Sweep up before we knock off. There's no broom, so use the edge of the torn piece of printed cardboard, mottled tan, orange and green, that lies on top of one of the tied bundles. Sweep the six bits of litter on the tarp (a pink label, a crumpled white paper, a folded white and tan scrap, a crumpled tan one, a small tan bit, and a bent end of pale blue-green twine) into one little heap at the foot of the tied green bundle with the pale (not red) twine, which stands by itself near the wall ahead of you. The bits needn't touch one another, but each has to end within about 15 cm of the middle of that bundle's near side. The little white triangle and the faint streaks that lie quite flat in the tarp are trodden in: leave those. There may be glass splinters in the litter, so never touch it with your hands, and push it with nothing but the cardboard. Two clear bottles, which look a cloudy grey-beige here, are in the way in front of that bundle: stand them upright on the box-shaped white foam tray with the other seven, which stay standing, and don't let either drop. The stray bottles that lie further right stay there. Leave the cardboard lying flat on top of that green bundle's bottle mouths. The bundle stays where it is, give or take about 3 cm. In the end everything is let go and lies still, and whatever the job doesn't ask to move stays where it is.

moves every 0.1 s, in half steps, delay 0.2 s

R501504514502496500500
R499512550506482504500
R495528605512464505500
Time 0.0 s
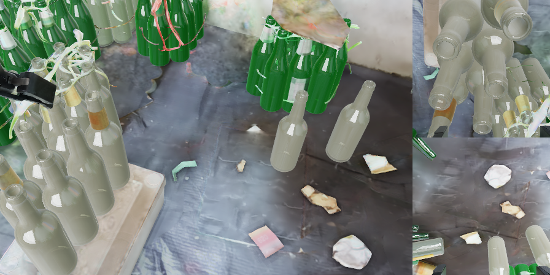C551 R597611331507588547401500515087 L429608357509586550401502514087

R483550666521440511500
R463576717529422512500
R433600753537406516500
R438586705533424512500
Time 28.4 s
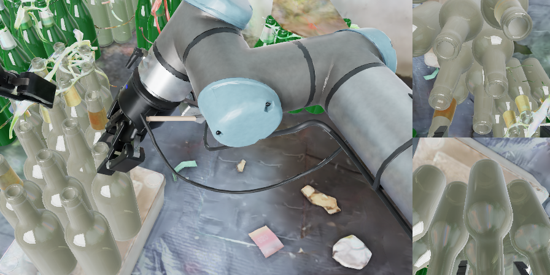C551 R459625340444582489520500402062 L429608356509586550401502514087

R575390513500500502519
R565404516516504501515
R553424518530510500500
R542446521542514497500
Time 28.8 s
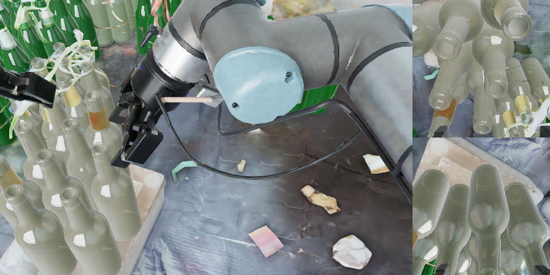C551 R466614342444582489520501402087 L429608356509586550401502514087

R534462524552518496500
R530472524554522494500
R526476524556524494500
R524476522558524494500
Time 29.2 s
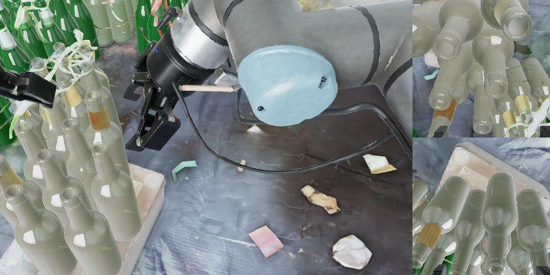C551 R471608345444583507514518403087 L429608356509586550401502514087

R524478522558526492500
R524476522558526492500
R524476522556526492500
R524476522556528492500
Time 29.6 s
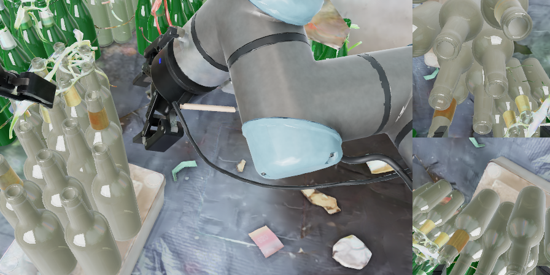C551 R474605348449580532505540409087 L429608356509586550401502514087

R524476522555528490500
R517482515542522493500
R513486509528516496500
R506492504516508499500
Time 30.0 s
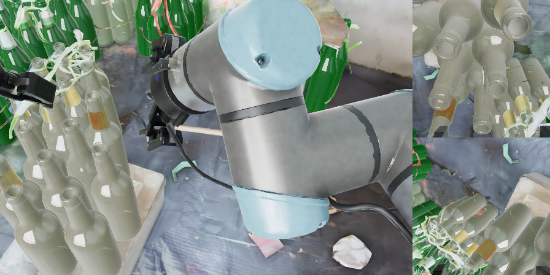C551 R477603352457572555498560420087 L429608356509586550401502514087

R502496500508504499500
hold
hold
hold
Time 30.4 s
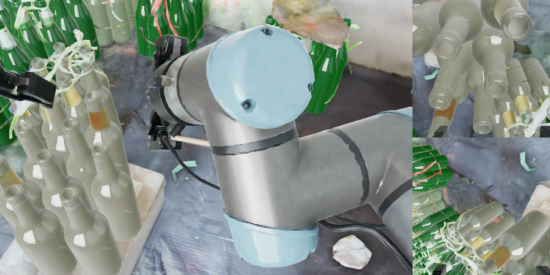C551 R478602352460568561496565424087 L429608356509586550401502514087

hold
R500502504
R504502524502502500500
R510504551506504502500
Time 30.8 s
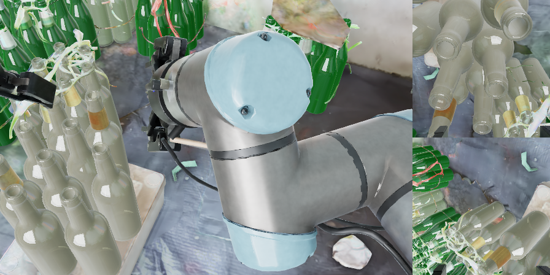C551 R478602352460568562495566425087 L429608356509586550401502514087

R518508589512508501500
R531510628518512501500
R545514661524514500500
R561520690528518500500
R581528713534520500500
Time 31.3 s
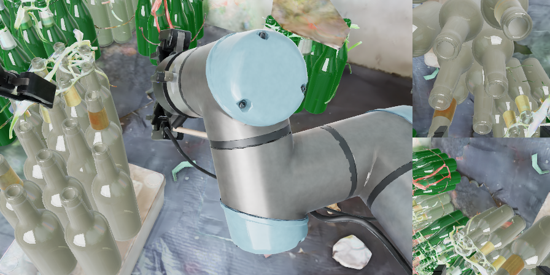C551 R480603363462564567492570429087 L429608356509586550401502514087

R602536730536524498500
R622546738540526497500
R603538683532520496500
R619546682534522496500
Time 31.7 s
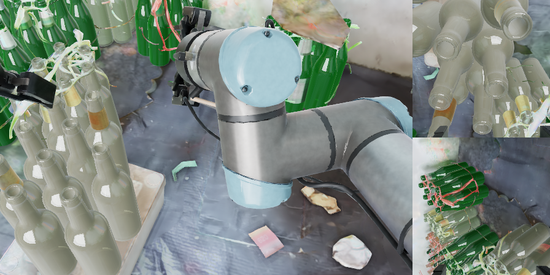C551 R489606389468554578487579440087 L429608356509586550401502514087

R638556679536524494500
R665568687540528491500
R638558647532522494500
R656566642532524492500
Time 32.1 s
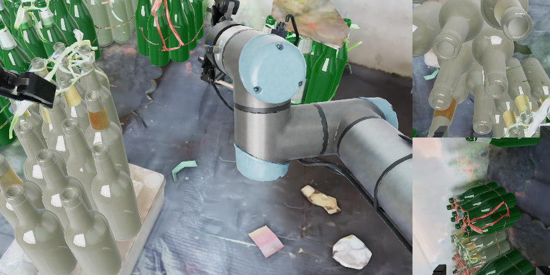C551 R504612411477542588483587454087 L429608356509586550401502514087

R671574631533526490500
R693586627537530487500
R710596616539532487500
R668576585529524490500
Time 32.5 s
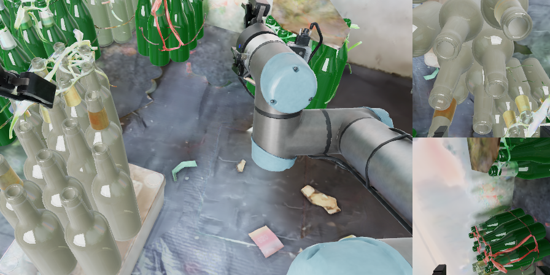C551 R523620428488530595482593469087 L429608356509586550401502514087

R669580567529524488500
R668582551527524488500
R673586540529526486500
R672588530527526486500
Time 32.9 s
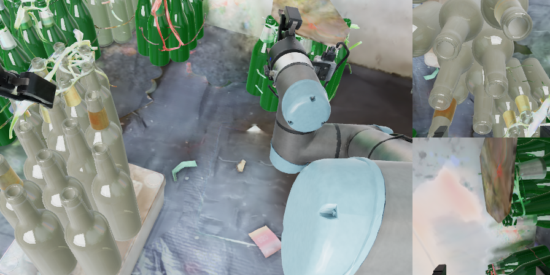C551 R544630438500516599484597484087 L429608356509586550401502514087

R660584517525524488500
R639574509523520488500
R612562502517518491500
R584546498514512493500
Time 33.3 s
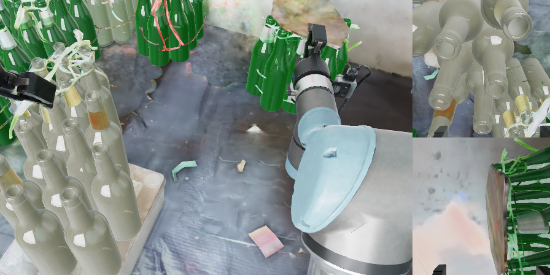C551 R563640441510505599488599496087 L429608356509586550401502514087

R556530498508508495500
R534518500504504498500
R520512501
R512508503
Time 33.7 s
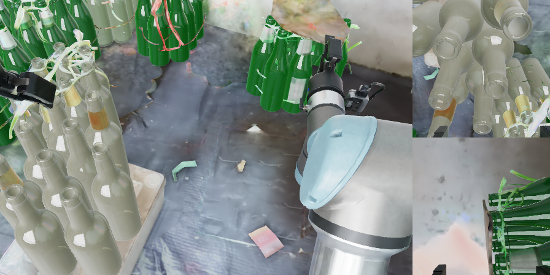C551 R572645441515499599491600502087 L429608356509586550401502514087

R508506503
R506504504
R504502504
R502502502
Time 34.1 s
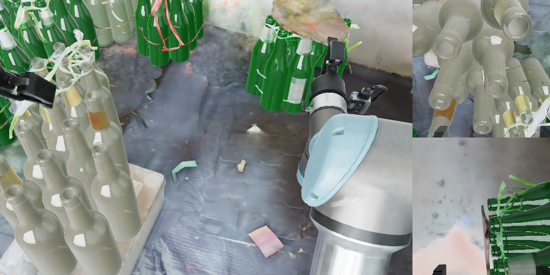C551 R573645441516499599491600503087 L429608356509586550401502514087

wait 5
R502496530
R508488584500502502500
R512484611
R509486598
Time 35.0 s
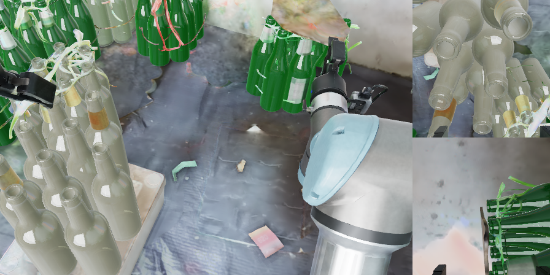C551 R574645443516499599491600502087 L429608356509586550401502514087

R505490570
R503494540
R499498520
R499500510
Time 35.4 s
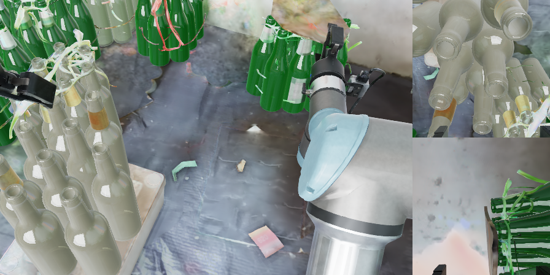C551 R575644454516499599490599503087 L429608356509586550401502514087

R498500504
hold
hold
hold
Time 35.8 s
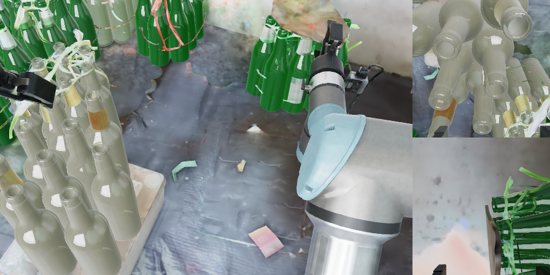C551 R575644456516499599490599503087 L429608356509586550401502514087

R500500496
R500500496
hold
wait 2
R500496500
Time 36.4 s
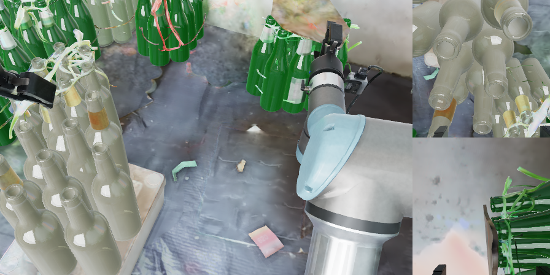C551 R575644455516499599490599502087 L429608356509586550401502514087

hold
hold
hold
hold
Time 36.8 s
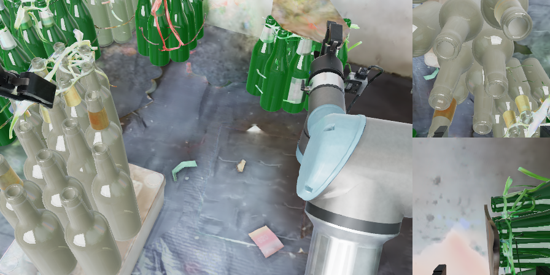C551 R575644455516499599490599502087 L429608356509586550401502514087

R500498500500500500460
R500498500500500500460
R500498500500500500460
hold
R500500500500500500460
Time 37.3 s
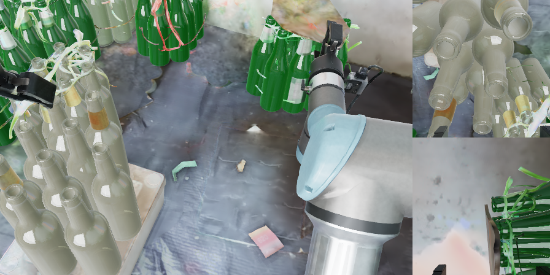C551 R575644455516499599490599503075 L429608356509586550401502514087

R500500500500500500460
R500500500500500500460
R500500500500500500460
R500470500500500500461
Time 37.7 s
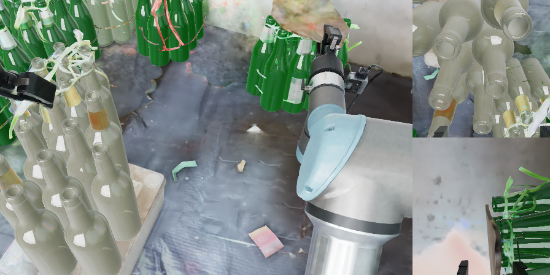C551 R575644455516499599490599503038 L429608356509586550401502514087

R500442500500500500475
R487418463500500500489
R475402424500500500492
R464398386500500500493
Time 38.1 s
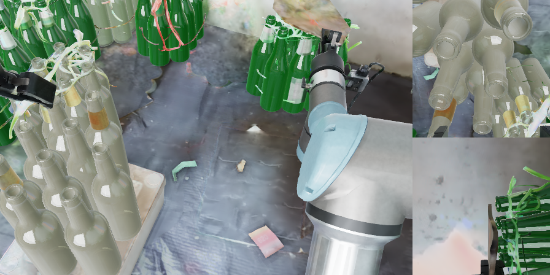C551 R575639455516499599490599503007 L429608356509586550401502514087

R455396363498500500493
R464422388
R467434398484500503493
R470444408470498504493
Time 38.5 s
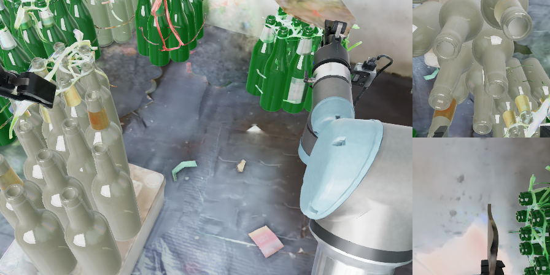C551 R571627442516499599490599503007 L429608356509586550401502514087

R470450414456498507493
R472452416446498508493
R472456416440498508493
R472458418438498508493
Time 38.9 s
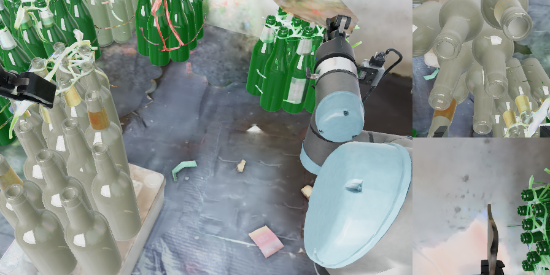C551 R568619432516512598488599490007 L429608356509586550401502514087

R472460418436498506493
R472460418436496506493
R472458418436496506493
R474456418436496504493
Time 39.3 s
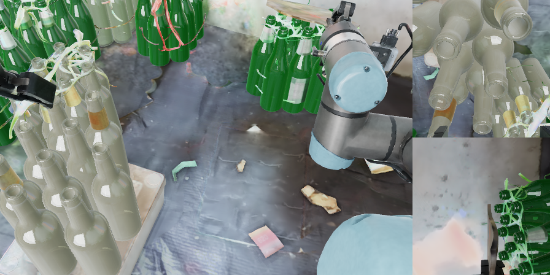C551 R564614422514537592485592465007 L429608356509586550401502514087

R472456416438496504493
R472454416438496504493
R474454416438496502493
R474452418436494502493
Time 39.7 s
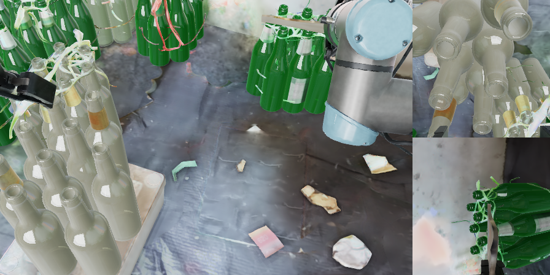C551 R561609413512560579484580442007 L429608356509586550401502514087

R480464435452496501493
R487474455466496502493
R492486472482498501493
R495494486490500501493
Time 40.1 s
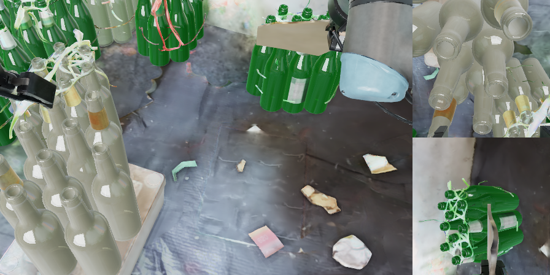C551 R559604404509577563485564425007 L429608356509586550401502514087

R498498494
hold
hold
hold
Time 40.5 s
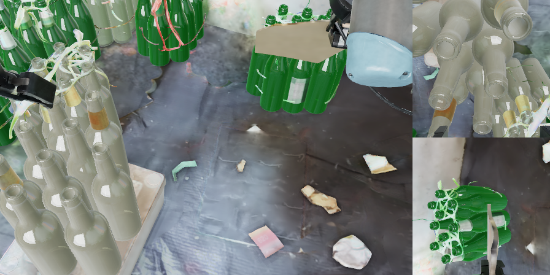C551 R558603403509580560485561422007 L429608356509586550401502514087

hold
hold
hold
hold
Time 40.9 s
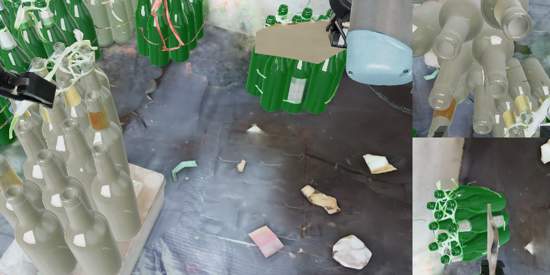C551 R558603403509580559484560422007 L429608356509586550401502514087

hold
hold
hold
hold
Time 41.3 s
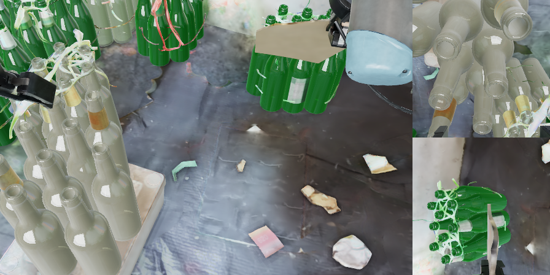C551 R558603403509580560484561422006 L429608356509586550401502514087

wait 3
R498508496498498500493
R491534491488498501493
R484572477474496502493
R473618462456496501493
R464660438440494502493
R454690413424492501493
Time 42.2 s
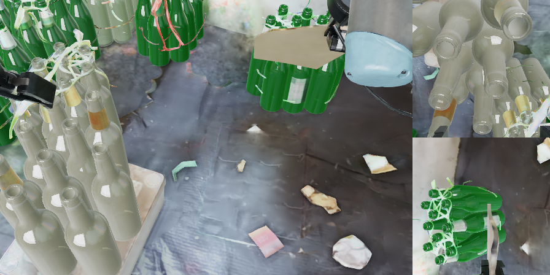C551 R557608401508583555485555418006 L429608356509586550401502514087

R448704385412490500493
R446708359404488501493
R445696337398486499493
R448676323398486497493
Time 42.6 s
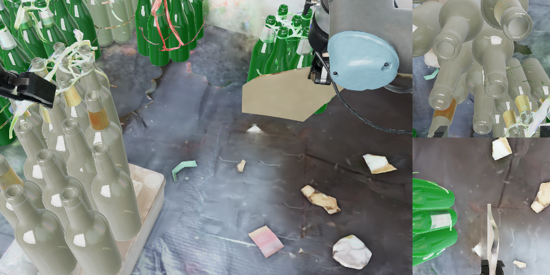C551 R551632391506597525487526404006 L429608356509586550401502514087

R453650317400484497493
R460620322408486496493
R467590338418486496493
R475562363431488495493
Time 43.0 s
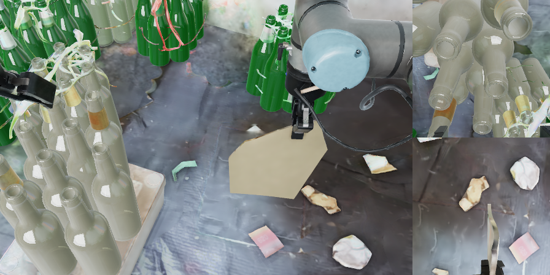C551 R545653369507598484493484401006 L429608356509586550401502514087

R483540399450490495493
R490522435466494496493
R495512462480496499493
R497504482490498499493
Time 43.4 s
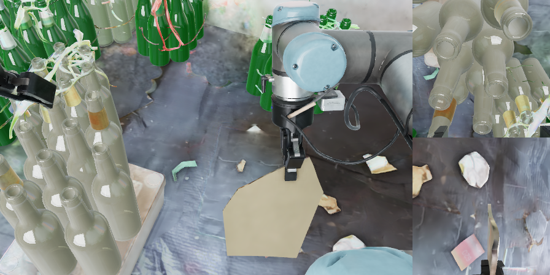C551 R542661354510590458497458409006 L429608356509586550401502514087

R499502492
hold
hold
hold
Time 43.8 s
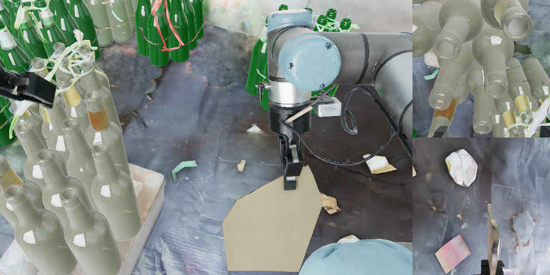C551 R542661352510588455498455411006 L429608356509586550401502514087

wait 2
R500514502
R500540502
R500552500
R500548498
R500536498
R500522498
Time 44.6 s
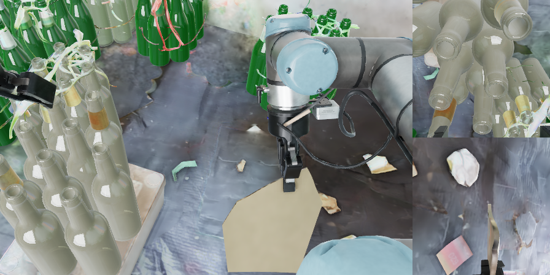C551 R542665352511588455498455411006 L429608356509586550401502514087

R500512498
R500506498
hold
hold
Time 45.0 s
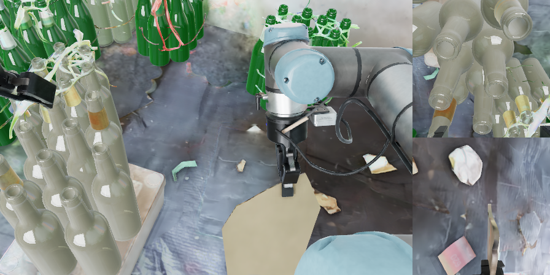C551 R542668352511588455498455411006 L429608356509586550401502514087

R500496500
R500496500
R500496500
R500496502
R500496502
hold
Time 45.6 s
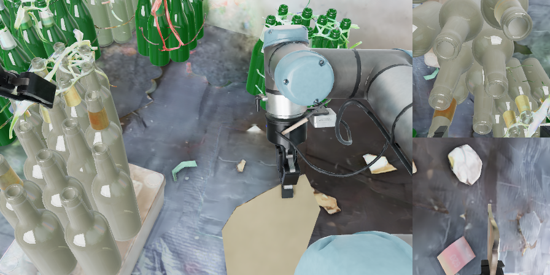C551 R542668351511588454498454411006 L429608356509586550401502514087

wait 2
R500502500
R500504500
R500506500
R500508500
R500510498
R500510498
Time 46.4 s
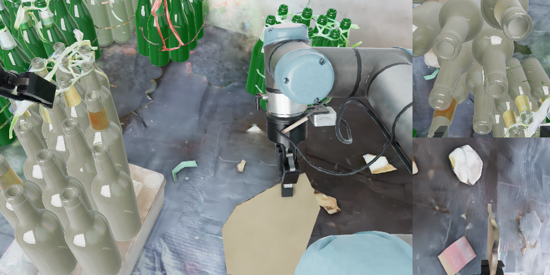C551 R542668352511589455498455411006 L429608356509586550401502514087

R500512498
R500512498
R500512498
R500512498
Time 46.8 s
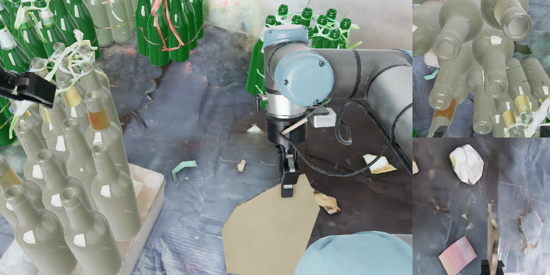C551 R542669352511589455498455411006 L429608356509586550401502514087

R500514498
R500514498
R500514498
R500500500
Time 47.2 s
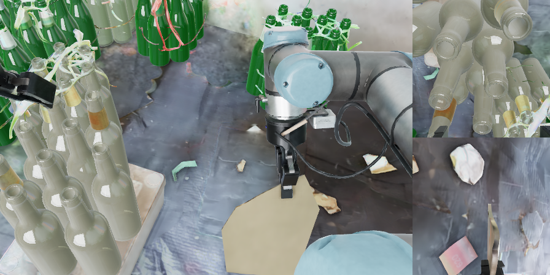C551 R542670352511589455498455411006 L429608356509586550401502514087

R500500500
R500498500
R502496502
hold
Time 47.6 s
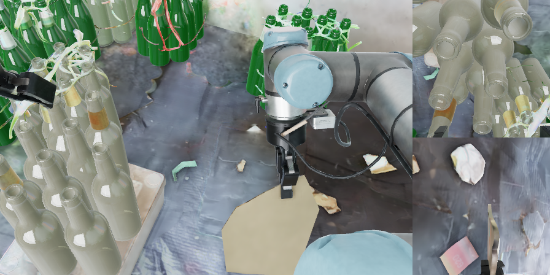C551 R542670352511589455498455411006 L429608356509586550401502514087

hold
hold
hold
hold
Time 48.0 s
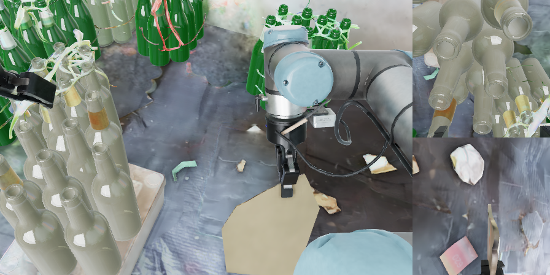C551 R542669352511589455498455411006 L429608356509586550401502514087

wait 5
R496500500502500500493
R494500500
R494502506504500502493
R495504512
R494502524506500502493
R494500534506500502493
R494498536
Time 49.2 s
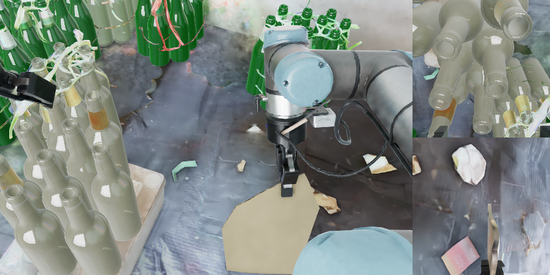C551 R542670353510589456498456410006 L429608356509586550401502514087

R495496540506500500493
R495496542506500500493
R495494546506500500493
R495496546506500500493
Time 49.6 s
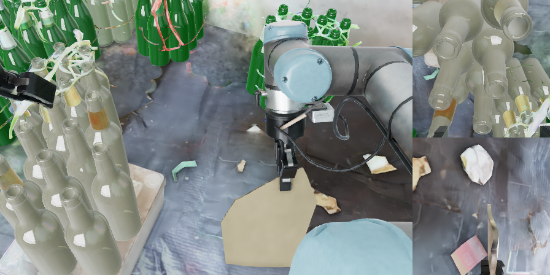C551 R542670358510590458498458409007 L429608356509586550401502514087

R495494548506500502493
R495496548506500502493
R495496548506500502493
R495496548506500502493
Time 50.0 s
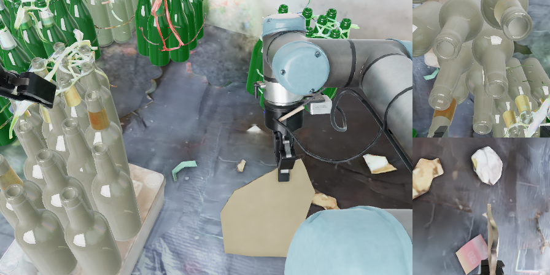C551 R542669363510591460498460408007 L429608356509586550401502514087

R497496548506502500493
R497494548506502500493
R497494550506502500493
R497494550506502500493
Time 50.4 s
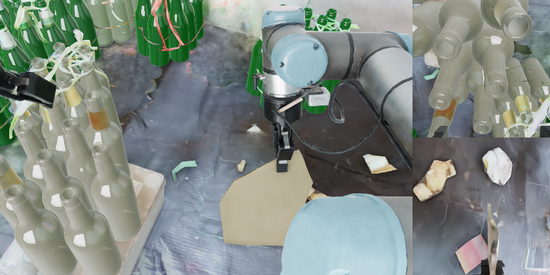C551 R542669369510592462498462408007 L429608356509586550401502514087

R497496550508502501493
R497496550508502501493
R497496550508504501493
R499496550506504502493
